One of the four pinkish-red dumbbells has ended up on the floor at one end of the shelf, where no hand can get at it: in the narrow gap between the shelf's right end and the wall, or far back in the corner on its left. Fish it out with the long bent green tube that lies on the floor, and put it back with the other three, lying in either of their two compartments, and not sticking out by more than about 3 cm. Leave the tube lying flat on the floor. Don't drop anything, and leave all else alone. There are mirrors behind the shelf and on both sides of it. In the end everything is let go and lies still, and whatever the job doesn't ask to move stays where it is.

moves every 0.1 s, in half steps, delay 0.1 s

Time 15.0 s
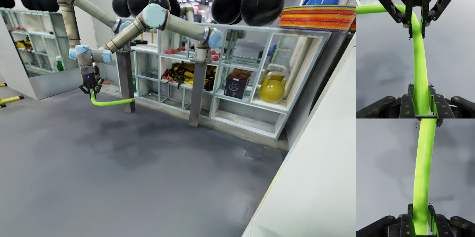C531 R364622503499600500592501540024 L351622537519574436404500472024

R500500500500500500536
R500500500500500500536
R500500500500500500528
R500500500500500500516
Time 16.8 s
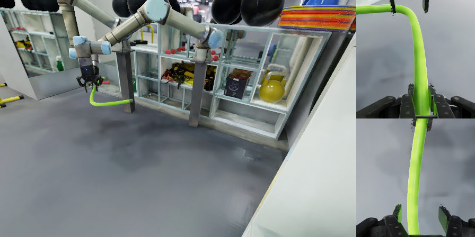C531 R365608503500600500592500540060 L347623541516577438403501476024

R580458488502486504500 L399534615530540504490
R607466485503484501500 L394532619530540504490
R633478485503484501500 L394530624528540505490
R635482486504484498500 L396528627529540507490
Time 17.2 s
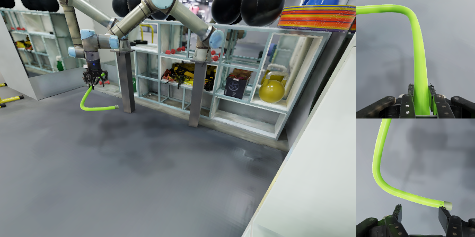C531 R380600501498600501588501547060 L329629561500587451400500500024

R641486488502486499500 L399528630527540508490
R639488489503484497500 L400526632527540508490
R641488490502486499500 L405524634525538509490
R639490490502484499500 L408524635525538509490
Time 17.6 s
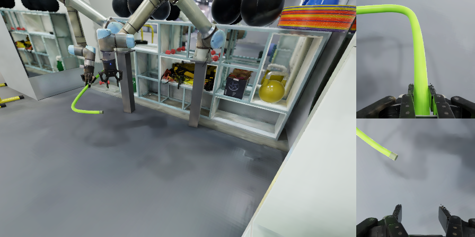C531 R408598499500600503583498556060 L309634588484594471404492527023

R641490494500486500500 L409522639522538510490
R639490495500484500500 L413522642522540510490
R640488497498484501500 L421520645521540513490
R640488497498484501500 L423520646522538515490
